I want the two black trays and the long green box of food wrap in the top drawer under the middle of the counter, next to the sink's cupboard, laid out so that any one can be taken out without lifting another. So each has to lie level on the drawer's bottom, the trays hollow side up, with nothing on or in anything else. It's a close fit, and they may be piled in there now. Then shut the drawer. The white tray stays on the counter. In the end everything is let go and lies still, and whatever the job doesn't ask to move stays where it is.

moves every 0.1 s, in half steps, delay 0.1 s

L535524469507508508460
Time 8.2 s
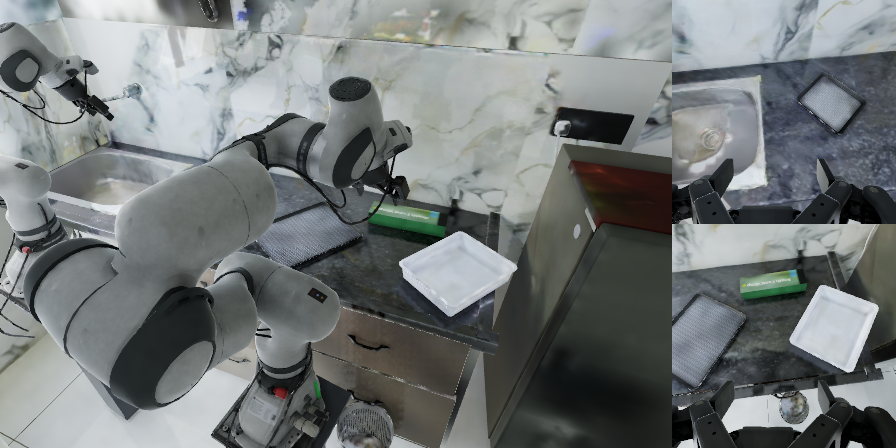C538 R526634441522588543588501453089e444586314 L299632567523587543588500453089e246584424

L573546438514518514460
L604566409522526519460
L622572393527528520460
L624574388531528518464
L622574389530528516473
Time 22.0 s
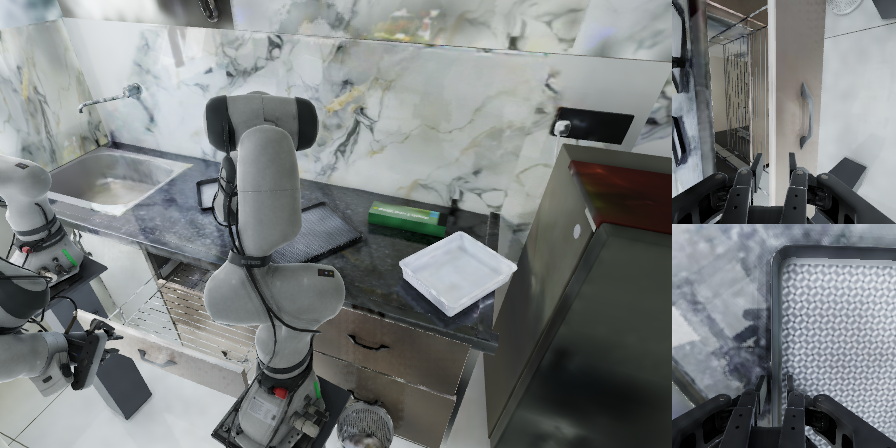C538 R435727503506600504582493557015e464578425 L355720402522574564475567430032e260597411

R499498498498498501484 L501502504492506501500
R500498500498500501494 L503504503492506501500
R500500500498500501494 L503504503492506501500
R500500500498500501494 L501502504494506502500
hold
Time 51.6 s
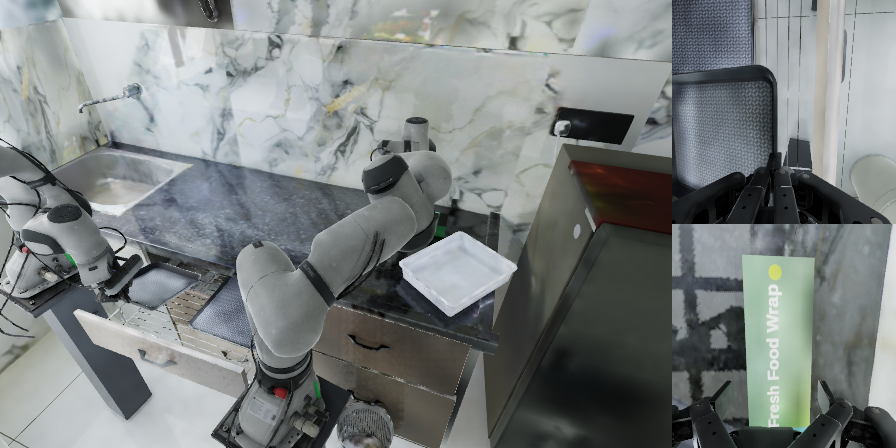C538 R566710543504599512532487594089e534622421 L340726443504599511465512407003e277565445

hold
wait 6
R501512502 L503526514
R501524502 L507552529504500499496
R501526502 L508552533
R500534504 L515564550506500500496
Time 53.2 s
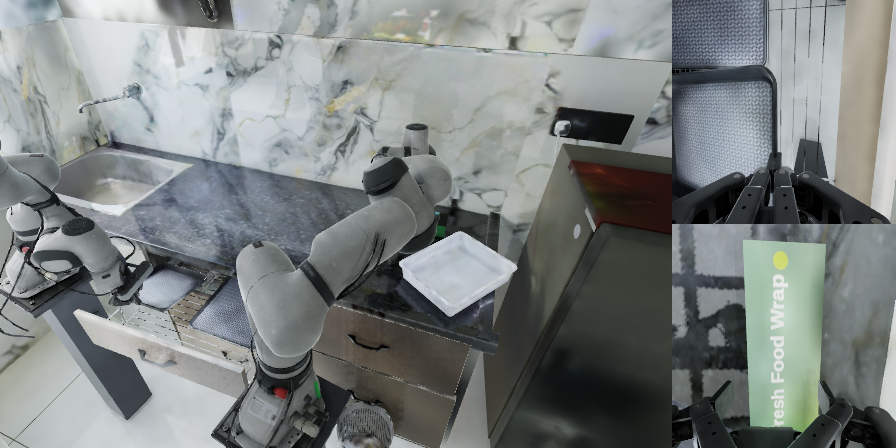C538 R567716542505599511531488594089e534624421 L341741455506598517466518408003e294577434

R501532519 L527560541509502496496
R503522525 L530566551509500496496e568586453
R505516524 L529554542507498495496e541576450
R506514528 L527560543509498495496e521592432
R509516529e483548528 L527568541511498496496
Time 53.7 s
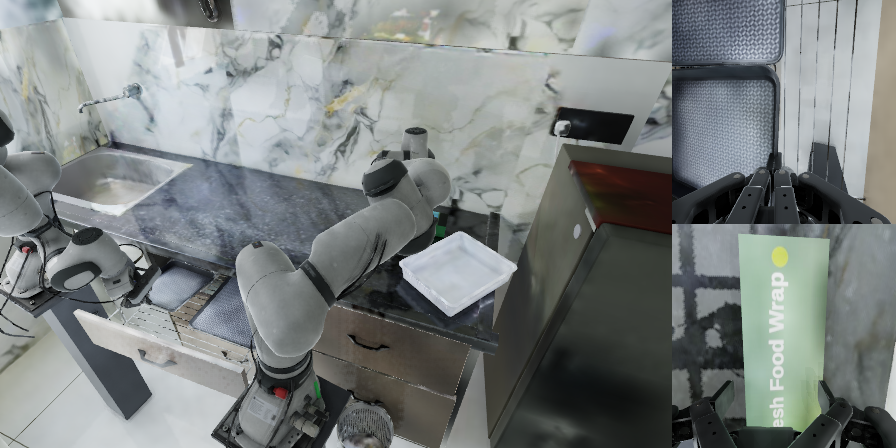C538 R566718543505599511532488594089e534626422 L343750462508597523466524409003e302589426

R507516525e484548525 L524554529509500496496
R505522519494500507500 L522554528509500496496e469592424
R500528511487502511500 L520552524507498495496e454590425
R501528508485500512500 L517544521507498495496
R497530508483500513500 L511542517507498497496
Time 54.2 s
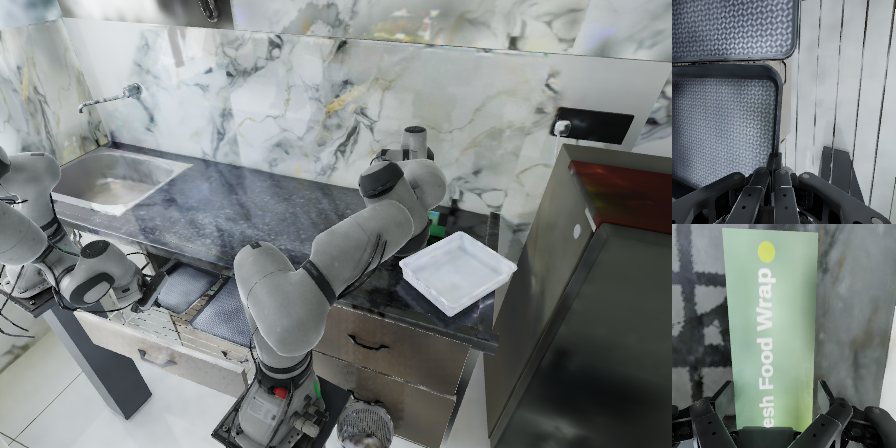C538 R568718545507599509533490594089e530630426 L346760467511595528467530411004e300603415

R493532505484498515500 L506538515e456568453
R491534504485498517500 L504534511e456560459
R492534501489498515500 L504524509
R490536497492500514500e443560546 L501522504
R492538490494500513500 L499522498e463538476
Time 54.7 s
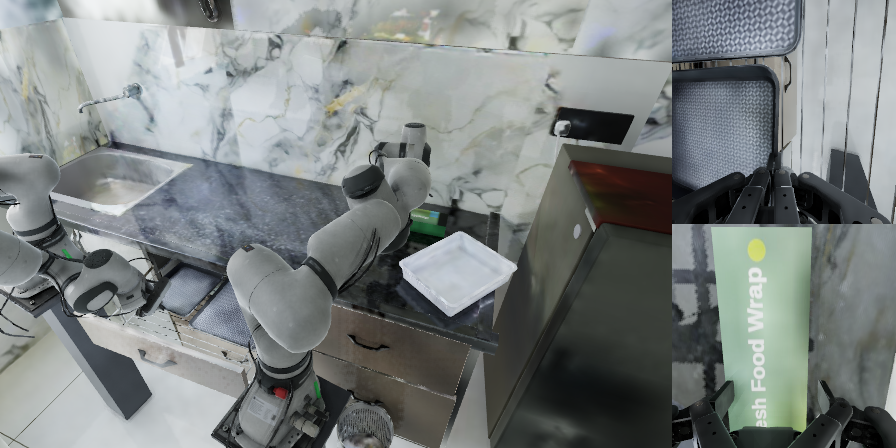C538 R568719547506600502533496594089e522635434 L347765469512594532466534412003e294613408

R491542486497500514500 L499522496496494501496e464538478
R492546484497498514500 L499522496496494501496
R492546484496498512500 L499518496
R492546484496498512500 L498514494
R492546484496498512500e495530504 L498510494496496501496e484514491
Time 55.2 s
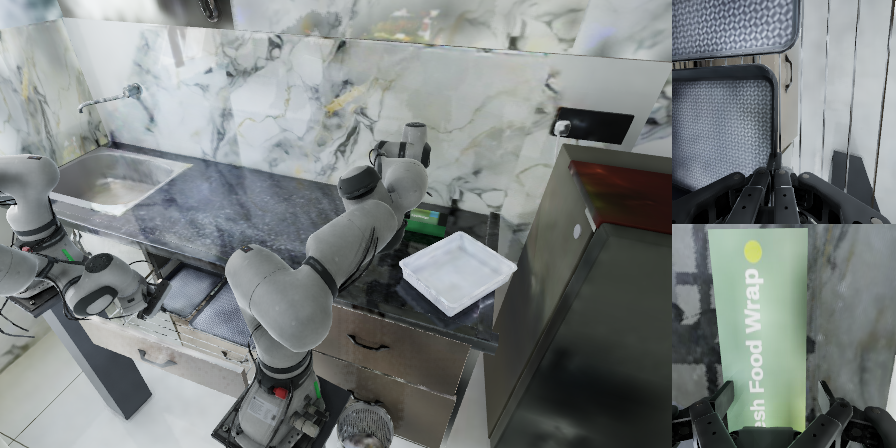C538 R568719547505600501534497594089e520637436 L347768469512594533466535413003e289619404

R490546485495496510460e495530504 L498506494494494502496e487508494
R490546485495496510460e495528504 L498504494494494502496
R491548486497496510460e495530504 L498502494494494502496
R492554490499496509460e497532503 L498500494
R493560492499496509460 L498498494
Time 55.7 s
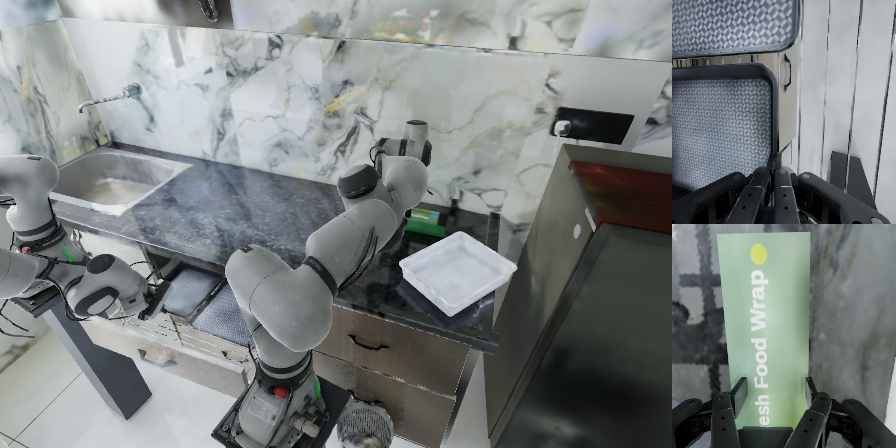C538 R568717546504600500534499594060e520636436 L347769469512594532467534412003e288621404

R493564492499496509460 L496498495
R492566495501496508460 L494500496
R491566493501498508466e502534499 L494500496
R490566491499498509476 L494500496
R488566492499498509486 L494500496
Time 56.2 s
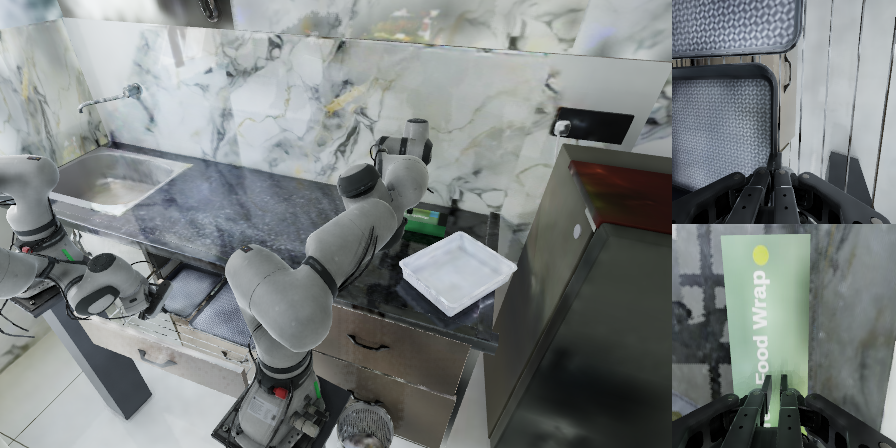C538 R569716546504600500533499594008e520636436 L347769469511594531468533411003e287621404

R500500500500500500500 L500500500500500500496
R500500500
hold
hold
R499502496498500501514
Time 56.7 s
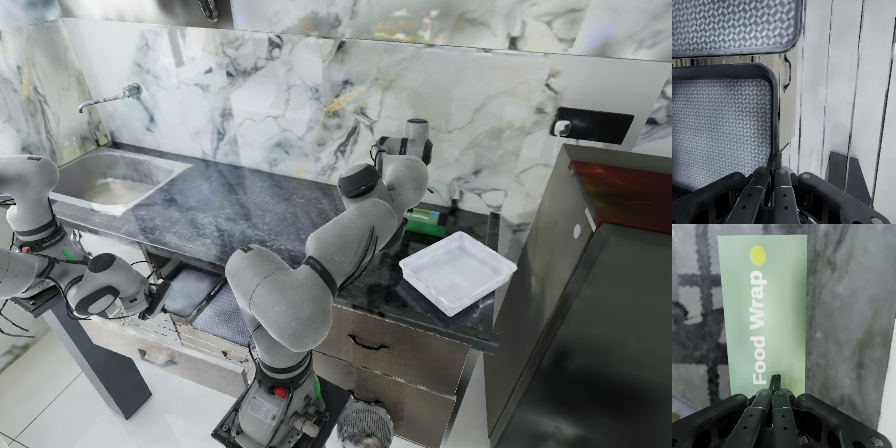C538 R569716547504600501533498594000e520636436 L347769469511594531468533411003e287621404

R499502496
R499502496
R499502496498500501491
R499502496498500501489
R499502496498500501493
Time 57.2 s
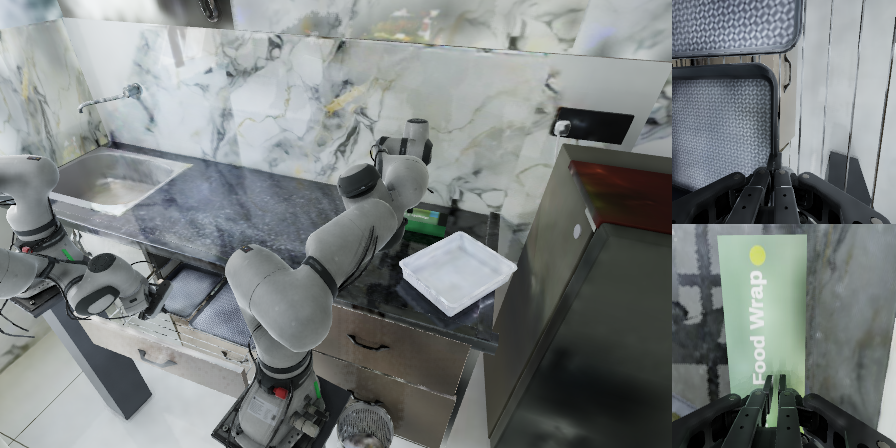C538 R569716547504600501533498594003e520636436 L347769469511594531468533411003e287621404

R499502496
R499502496
R496498491504500500540 L500498500500500500514
R493496488508500499540 L499496498500500500510
R491492482513498499540 L500496500500500500509
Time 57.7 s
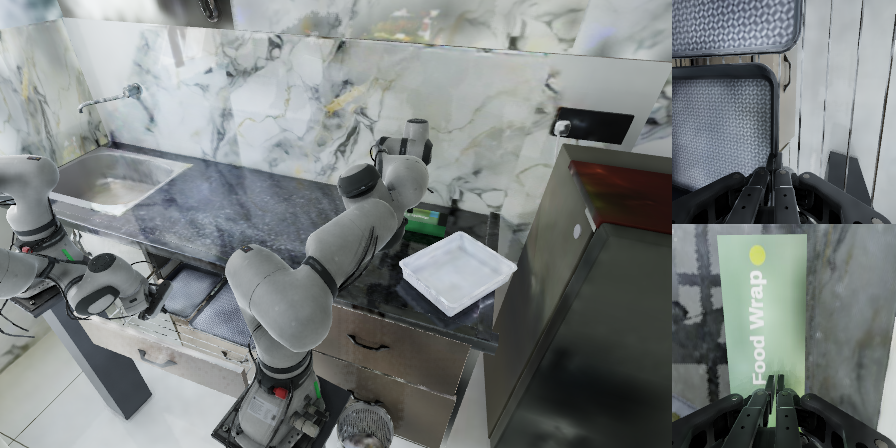C538 R569716547504600502533496594017e522635434 L347769469511595530468532411014e287621403

R488490475515498501540 L503494501e478506493
R484488470517498500540 L502474495e469486497
R482484469519498499540 L501454491
R479484474515498499540 L505426490
R479482480510498498534 L503406486
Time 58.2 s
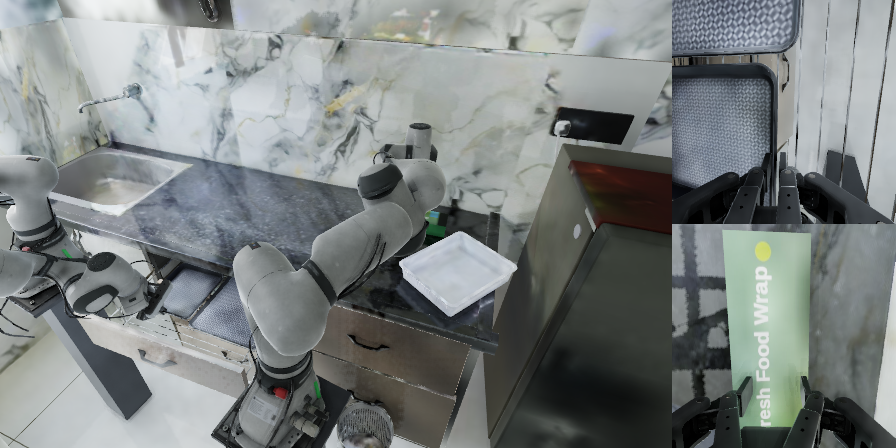C538 R569716545504599510532489594060e531630425 L346767468510595531469532411013e284619403

R480482488506500498524 L503414486e470414522
R481488496506500498515 L506406487e471404530
R485494499506500498505 L506400489
R489502500506500498500 L505394492
R495502498506502498500 L503414490
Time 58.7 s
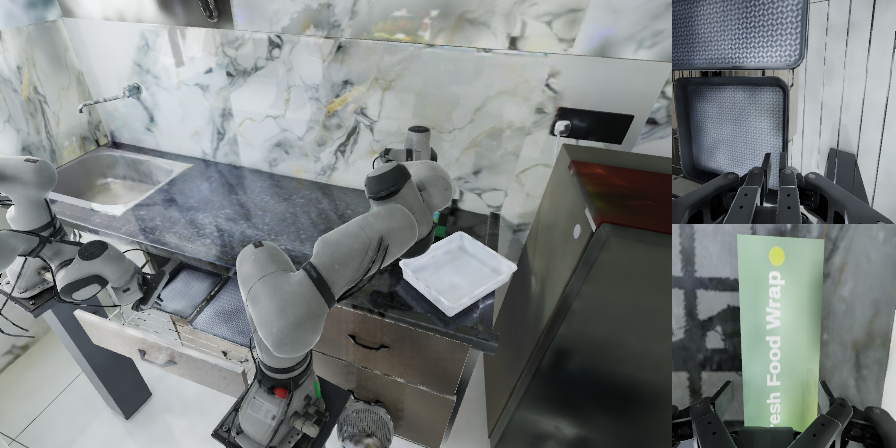C538 R567717543504599511531488594089e535628421 L349751467511594532468534411013e277606407

R497508499506502498500 L500414483499500498507
R498512501506502498500 L501412476501502497507
R499518503506502498500 L507402469
R497514503506502498500 L504420473501502497500
R496510506506502500500 L502422467503502497500e413460531
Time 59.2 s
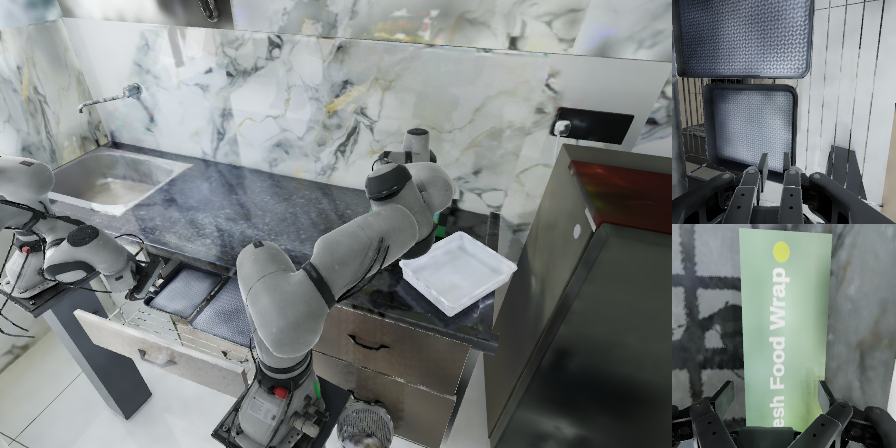C538 R567719542504599511531488594089e535628421 L350735463511594533469535412020e267593413

R494504507506502500500 L502424461505502496500
R497498508508502499500 L510414453509502495500
R497496508508502499500 L513432461506502493500
R498496511506502500500 L509444450510504492500
R499498509 L505456440514504491500
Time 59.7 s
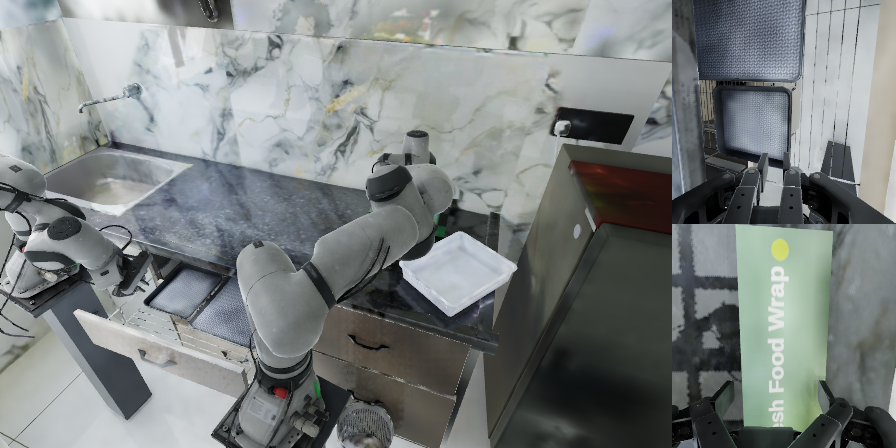C538 R567720543504599512532487594089e535629421 L347724455510593535469537412020e251589418

R500498511 L504458426515504490500
R500498511 L512466436515504488500
R501498515 L513474429514506486500
R503498518 L512482425515506488500
R504498522 L509486411515506488500
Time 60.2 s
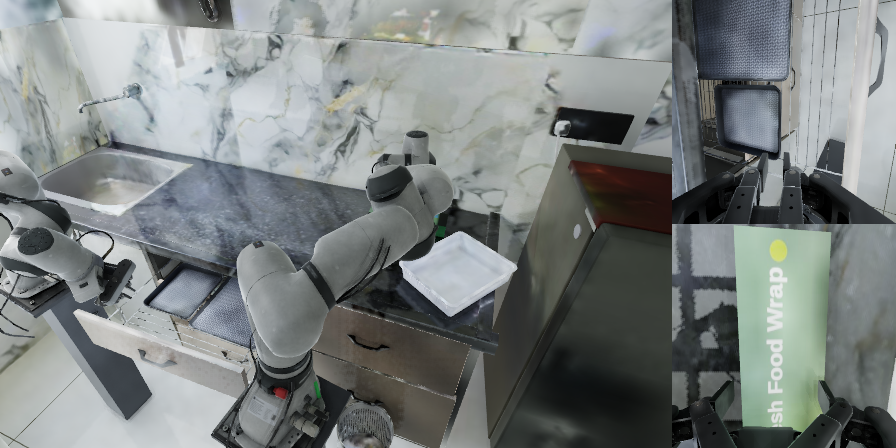C538 R567720543505599513532487594089e535629421 L343720444512590541469543415020e238592420

R504498522 L514488424513506489500
R505500518 L512490418513506489500
R503500514 L506494416513504489500
R504500511 L502496405515504490500
R504500509 L508498420514506491500
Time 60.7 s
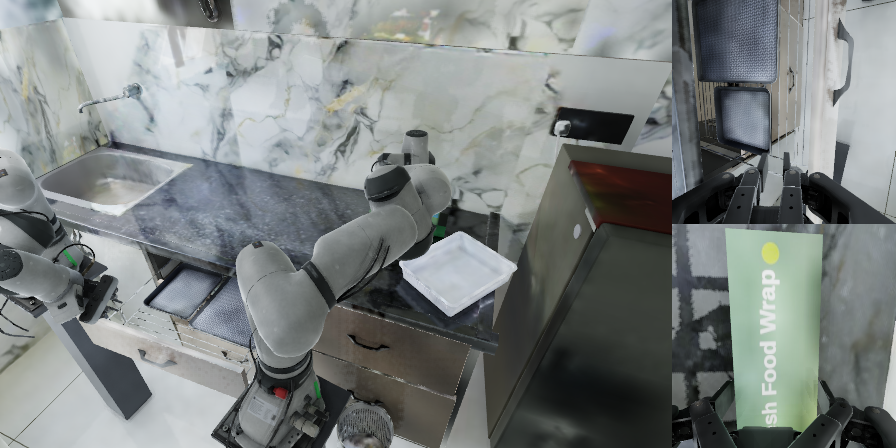C538 R567720545505599513532486594089e534630422 L339719430514587547471549418020e231598420

R504502509e500518504 L508500420514506491500
R503506507e500518504 L511500427511506489500
R500508504 L510500430511506489500
R498508501 L511500434510506492500
R497506499 L511500440508506493500
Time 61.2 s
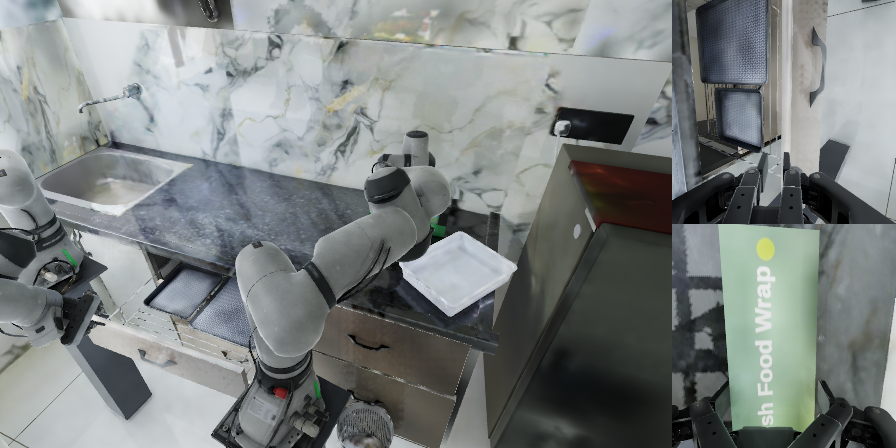C538 R568721546505599514533485593089e534631423 L336719419516584551471554421020e228602420

L512502448508506493500
L517502459506506493500
R498502501 L518502469504506494500
R498508501 L519502478502506495500
R497508499 L521502481502506495500
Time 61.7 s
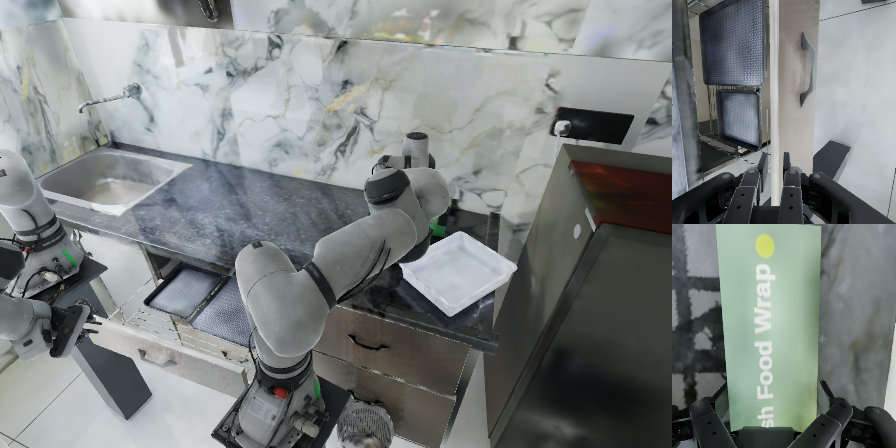C538 R568722546505599514533485593089e534632423 L335719414518583554472556422020e226605419

R497512497494498502500 L519502482503506497500
R496514495489498504500 L519502482501506497500
R495514493484498504500 L518502485
R494510496489498504500 L515504490
R493506498493498505500 L513504495
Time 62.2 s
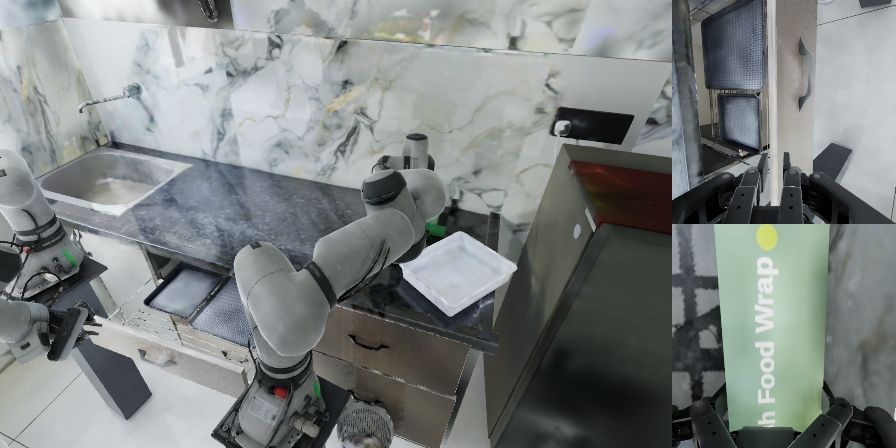C538 R568725545505599510533489594089e532634425 L336719412520582554471557423020e226607418

R495502498496498506500 L510502498
R498498494 L506502498
R498496494 L502500499
R494494496
R493494498
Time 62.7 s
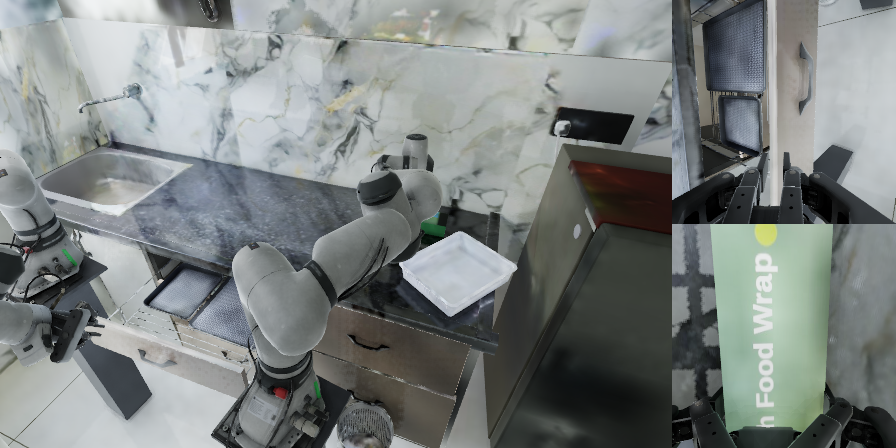C538 R568726545504600508532492594089e530636427 L338719412520582554472558424020e227608417

R494494500
R494496500
R496498500
hold
hold
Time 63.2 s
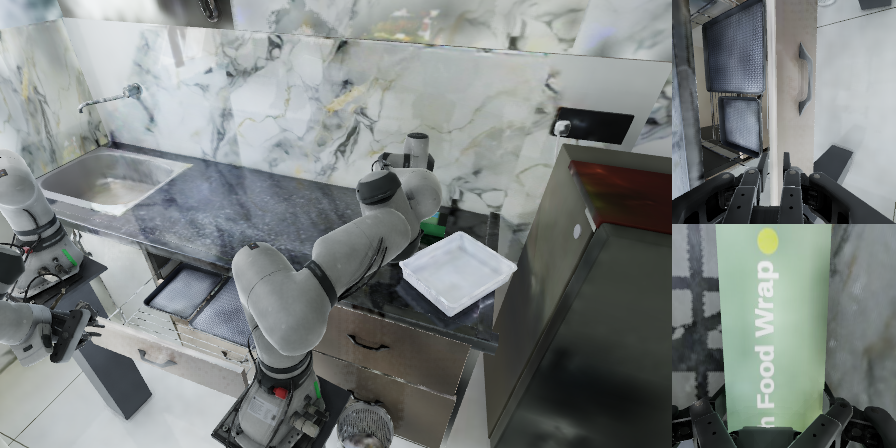C538 R567725545502600507532493594089e530636428 L338719412520582554471558424020e227608417

L496500501
L496500501
L494500502
L494500502
L496500501
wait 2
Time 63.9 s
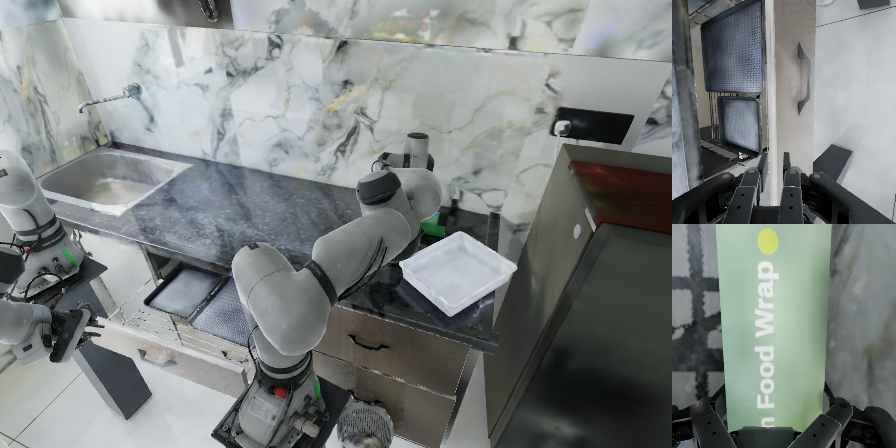C538 R567725545502600507532493594089e530636428 L338719412520582554470557423020e227607417

hold
hold
hold
hold
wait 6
R500500500499500498460
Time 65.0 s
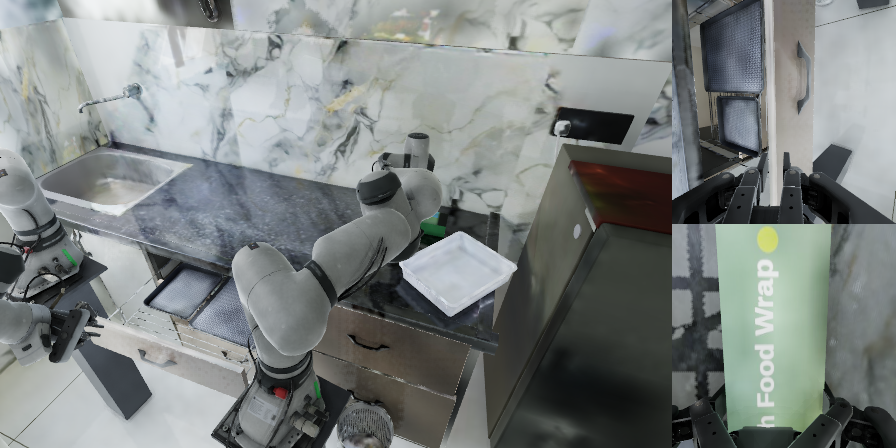C538 R567725545502600507532493594089e530636428 L337719412520582554470557424020e227607418

R500500500499500498460
R500500500499500498460
R500500500499500498460
R500500500499500498460
hold
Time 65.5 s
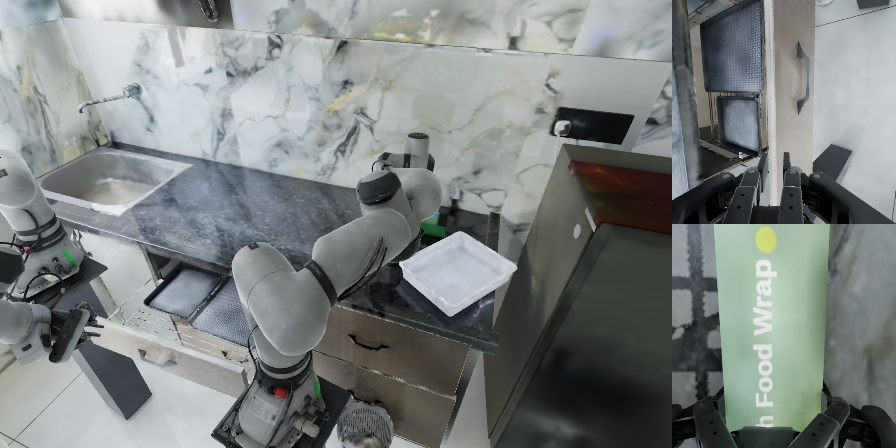C538 R567725545502600507532493595086e530635427 L337719412520582554470557424020e227607418

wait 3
R497480497
R493458494
R477416485
R465378477
R443358453
R429354431
